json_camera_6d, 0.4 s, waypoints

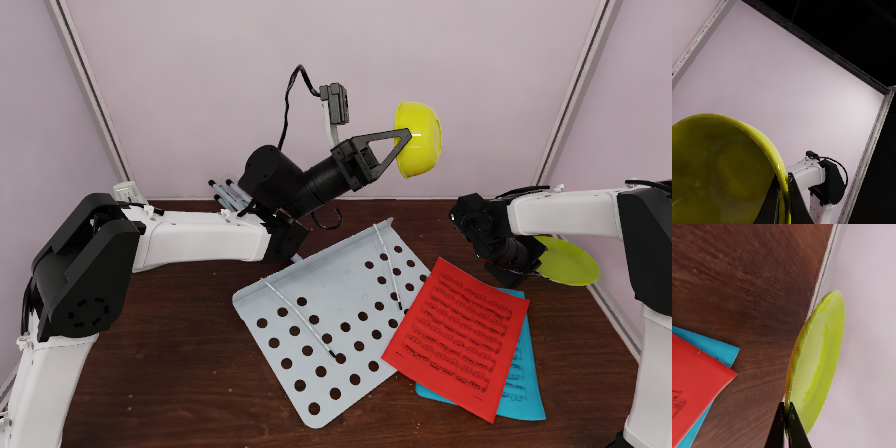R 389 88 779, 69 29 66, 58 -77 -27, 3. L 92 -120 536, 84 -46 -28, -20 22 -96, 6. Camera 661, 0 -77 -63
{"right": {"position": [0.389, 0.088, 0.779], "rotation": [-0.426, -0.568, 0.704, 0.581, -0.769, -0.268], "gripper": 0.003}, "left": {"position": [0.092, -0.120, 0.536], "rotation": [-0.497, -0.862, -0.093, -0.199, 0.218, -0.955], "gripper": 0.006}}

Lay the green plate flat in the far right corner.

{"right": {"position": [0.383, 0.024, 0.868], "rotation": [-0.372, -0.577, 0.727, 0.596, -0.749, -0.289], "gripper": 0.000}, "left": {"position": [0.092, -0.120, 0.536], "rotation": [-0.499, -0.862, -0.093, -0.198, 0.218, -0.956], "gripper": 0.000}}
